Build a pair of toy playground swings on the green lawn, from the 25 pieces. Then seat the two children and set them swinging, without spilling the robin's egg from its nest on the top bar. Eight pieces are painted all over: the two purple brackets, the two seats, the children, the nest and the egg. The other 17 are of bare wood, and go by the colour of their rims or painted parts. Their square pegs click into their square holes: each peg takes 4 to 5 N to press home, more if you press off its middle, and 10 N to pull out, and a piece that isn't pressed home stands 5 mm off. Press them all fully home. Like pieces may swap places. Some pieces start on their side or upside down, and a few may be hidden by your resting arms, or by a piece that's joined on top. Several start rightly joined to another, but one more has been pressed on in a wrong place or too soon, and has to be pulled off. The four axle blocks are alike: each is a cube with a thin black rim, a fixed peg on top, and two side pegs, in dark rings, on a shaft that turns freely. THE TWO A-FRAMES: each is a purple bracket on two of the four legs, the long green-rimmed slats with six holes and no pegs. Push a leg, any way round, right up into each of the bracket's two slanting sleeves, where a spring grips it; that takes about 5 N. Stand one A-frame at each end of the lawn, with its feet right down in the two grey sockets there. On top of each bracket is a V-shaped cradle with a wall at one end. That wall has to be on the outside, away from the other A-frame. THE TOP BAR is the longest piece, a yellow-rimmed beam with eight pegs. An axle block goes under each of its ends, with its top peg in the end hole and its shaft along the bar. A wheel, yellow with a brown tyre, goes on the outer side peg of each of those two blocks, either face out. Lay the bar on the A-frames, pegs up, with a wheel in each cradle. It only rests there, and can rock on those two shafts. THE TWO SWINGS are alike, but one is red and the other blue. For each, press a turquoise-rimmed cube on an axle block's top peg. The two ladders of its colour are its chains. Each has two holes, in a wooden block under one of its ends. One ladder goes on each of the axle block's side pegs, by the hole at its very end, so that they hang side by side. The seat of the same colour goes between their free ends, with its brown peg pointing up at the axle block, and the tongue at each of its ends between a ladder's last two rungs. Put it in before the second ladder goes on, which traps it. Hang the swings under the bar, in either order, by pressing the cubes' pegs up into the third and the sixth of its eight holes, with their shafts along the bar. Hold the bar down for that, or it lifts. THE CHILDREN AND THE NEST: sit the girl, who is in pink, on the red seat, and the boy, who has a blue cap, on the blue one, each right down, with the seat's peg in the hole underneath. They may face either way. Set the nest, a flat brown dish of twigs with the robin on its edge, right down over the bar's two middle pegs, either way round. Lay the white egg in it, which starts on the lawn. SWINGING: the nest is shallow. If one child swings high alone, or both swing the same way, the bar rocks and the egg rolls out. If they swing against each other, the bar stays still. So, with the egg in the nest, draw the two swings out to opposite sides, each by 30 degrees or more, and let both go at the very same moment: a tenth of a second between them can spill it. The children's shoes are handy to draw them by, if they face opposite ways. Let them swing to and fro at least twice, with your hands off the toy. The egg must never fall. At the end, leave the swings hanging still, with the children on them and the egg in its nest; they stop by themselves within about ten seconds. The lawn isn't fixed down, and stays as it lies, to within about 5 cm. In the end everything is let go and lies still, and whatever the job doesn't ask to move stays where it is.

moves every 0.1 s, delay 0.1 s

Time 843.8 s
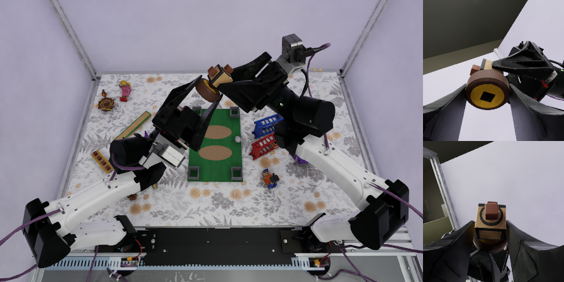C560 R501596339427432503479527594039 L497601335563423512575556465051

R499499502 L503503501
R499499502 L503503500
R499499502 L503503501
R499499502 L503503501
R499499502 L502503501
R499501503 L503503501
R499501503 L503503501
R499502503 L503503500
R498502502 L503503501
R498502502 L503503501
R498502502 L502503501
R499501502 L503503501
R499502502 L503503501
R499501502 L503503500
R499501502 L503503501
R499501502 L503503501
R499501502 L502503501
R499501502 L503503501
R499501502 L503503501
L503503501
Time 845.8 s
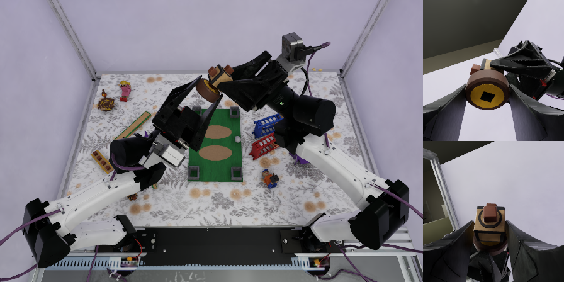C560 R501596339426432503479528594039 L497601335563423512575556465051

L503503501
L503503501
L502503501
L502503501
R500499498500500500461 L502503501
R499499497500499500461 L502502501
R499500497500499500469 L502502500
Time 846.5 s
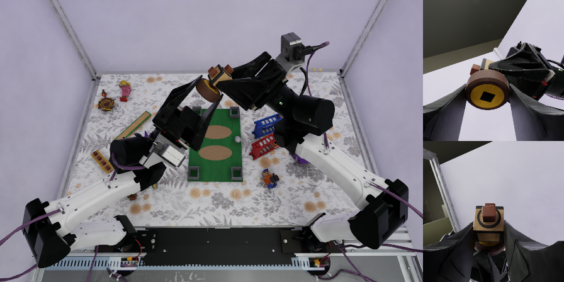C560 R500596340426433503479528594032 L497601335563424513575556465051

R499500497500499500469 L502502500
R499500497500500500469 L502502501
R499499497 L502502500
R499499497 L502502500
R499500498 L502502500
R500500498 L502502500
R499500498 L502502500
R499499498 L502502501
R499500497 L502502501
R499500498 L501502500
R499500498 L502502500
R500499498 L502502500
R500499498 L502502501
R499500498 L502502501
R499499497 L501502500
R499500497 L501502500
R499500498 L502502500
R499500498 L502502500
R500500498 L501502501
R499500498 L501502501
R499500498 L502502500
R499500497 L502502500
R499500498 L501502501
R500499498 L501502501
R500500498 L502502501
R499500498 L502502500
R492510497499496496490 L505500502496499505490
R485521496498493491490 L507498503492498509490
R483525495498492489490 L507498503493498509490
R481529496497492488490 L507500504495498508490
R478533496497491486490 L507503505497499505490
R477536496496491485490 L507503505498499503490
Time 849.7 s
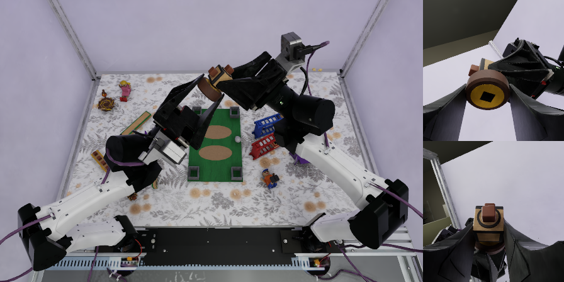C560 R500596339426433503477529593032 L498601335568429518572559462051

R478534496497491486490 L506503504498499503490
R479534495498492486490 L506502504
R479533495498492486490 L505501503498498503490
R479533496498492486490 L505500503497498503490
R479533495498492486490 L506501503498498501490
